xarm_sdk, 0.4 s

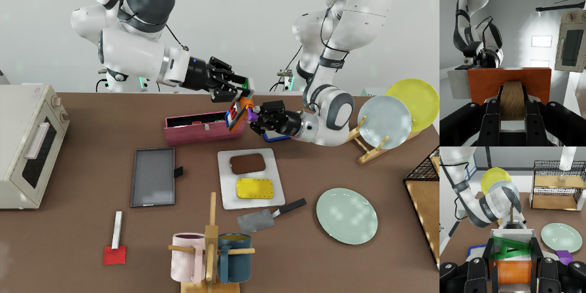R 481 56 362, -8 93 -37, 100 8 -2, 42. L 479 74 261, 8 -92 38, 3 -38 -93, 25. Camera 1059 -28 894, -59 3 -81, 2 100 3
right.set_servo_cartesian([480.6, 56.2, 362.5, -176.6, -68.3, 91.4])
right.set_gripper_position(405)
left.set_servo_cartesian([478.7, 73.8, 260.8, -67.7, -0.2, -175.0])
left.set_gripper_position(241)

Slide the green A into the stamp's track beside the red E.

right.set_servo_cartesian([483.1, 57.2, 348.8, -176.5, -68.5, 91.8])
right.set_gripper_position(16)
left.set_servo_cartesian([478.5, 73.9, 260.5, -67.8, -0.3, -175.0])
left.set_gripper_position(2)
